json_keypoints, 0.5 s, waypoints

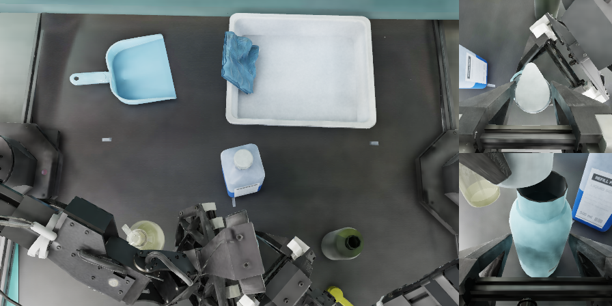R -137 -15 69, 61 68 -42, 74 -67 0, 63. L -146 -7 172, 16 -59 -79, -97 -25 0, 37. Camera -160 5 803, 26 1 -97, 2 -100 -1
{"right": {"points": [-209.8, -96.1, 119.6, -167.8, 12.7, 69.4, -106.2, -42.5, 69.4]}, "left": {"points": [-164.8, 63.1, 267.8, -173.7, -14.6, 172.3, -118.1, 0.0, 172.6]}}

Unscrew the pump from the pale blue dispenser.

{"right": {"points": [-209.0, -97.7, 120.2, -167.7, 12.1, 71.0, -104.6, -44.2, 71.0]}, "left": {"points": [-225.4, 109.1, 238.2, -223.5, 32.6, 143.2, -181.5, 45.9, 143.5]}}
